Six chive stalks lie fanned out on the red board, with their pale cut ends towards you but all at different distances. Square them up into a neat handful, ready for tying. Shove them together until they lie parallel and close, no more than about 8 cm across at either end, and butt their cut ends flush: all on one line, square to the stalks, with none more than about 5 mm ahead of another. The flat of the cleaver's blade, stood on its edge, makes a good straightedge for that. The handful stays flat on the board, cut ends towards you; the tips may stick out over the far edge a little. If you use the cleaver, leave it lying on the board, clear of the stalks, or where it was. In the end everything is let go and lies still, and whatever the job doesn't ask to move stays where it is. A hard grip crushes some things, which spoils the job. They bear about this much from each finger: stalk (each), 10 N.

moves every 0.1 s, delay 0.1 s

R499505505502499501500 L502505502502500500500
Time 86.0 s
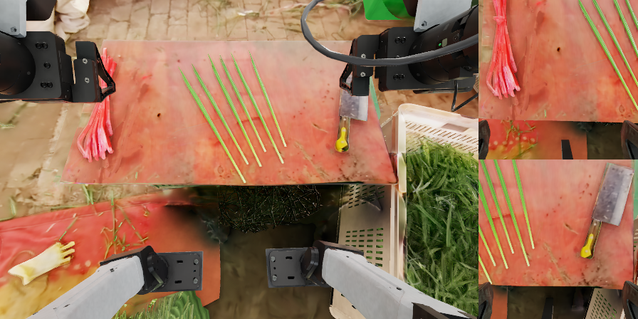C568 R554564310498589546600500504098 L443564306500588547600499502099

R498509509503497501500 L504510504503499500500
R495517518507494502491 L507518508507498501491
R492522523510491504491 L511523510510498501491
R490521519509490505500 L511522506509497501495
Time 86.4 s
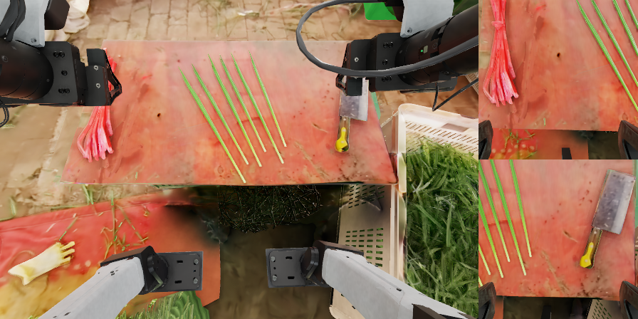C568 R554570316497587550600499507092 L444569309499585552600500502092

R488520518510489505493 L511524506508496501492
R487519522512488505493 L510525509509495501493
R486520523512487506500 L510527509509495501500
R486523523511487506492 L510529508510495501492
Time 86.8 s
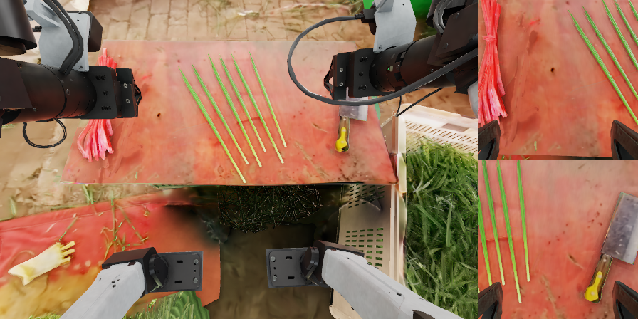C568 R553580324490580559599500515083 L448578313498579562600501502083

R486524525511487507492 L510529509510495501492
R486527524510487507500 L509529508510495501500
R486530524509486507492 L508529509509494501492
R485530525509486507492 L508529509510494501492
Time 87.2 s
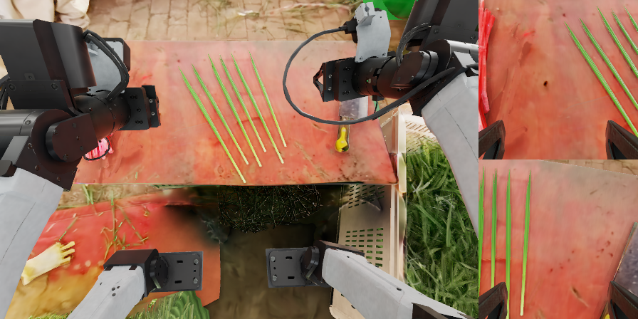C568 R551588334481571568597501526074 L453588318496570571600502504074

R485529524509486507500 L508528509510494501500
R485530524509486507492 L508529509509494501493
R485530524509486507492 L508529509510495501493
R486529523509486506500 L507531510509495501500
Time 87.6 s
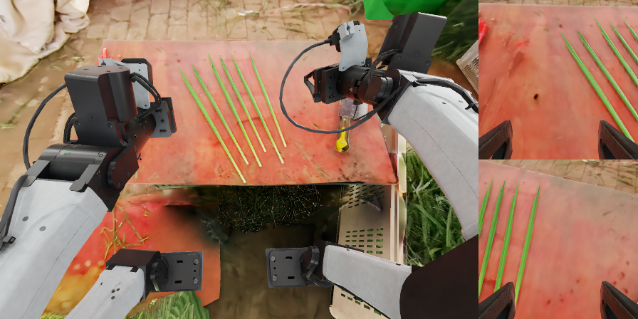C568 R548598344471561574593500537063 L457598322493559580600502507063

R486530522509486506492 L506535509507494502492
R486530523509486506492 L507535509507494502492
R486530522508486507500 L507534508507494502500
R485531521507487507495 L504535509507495502494
